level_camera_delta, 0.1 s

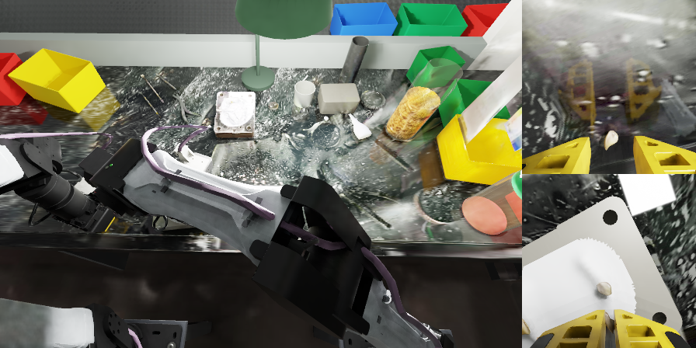R -149 495 208, 11 94 33, 94 1 -34, 5. L -372 541 185, 0 100 -2, 94 -1 -33, 26. Camera 559, -1 87 49, 100 1 0

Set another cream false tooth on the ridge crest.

R500506500500500500495 L500504502501500500501
